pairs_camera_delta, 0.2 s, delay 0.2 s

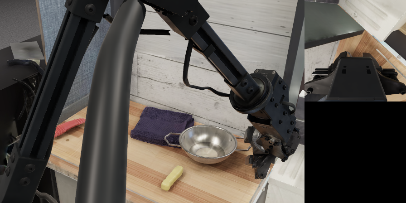R 162 79 616, 3 29 96, -4 96 -29, 27. Camera 409, 0 -87 -49

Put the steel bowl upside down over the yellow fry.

position x=-2 y=+0 z=+11 rotation rx=+0.0 ry=-1.0 rz=-0.6 grip=-27
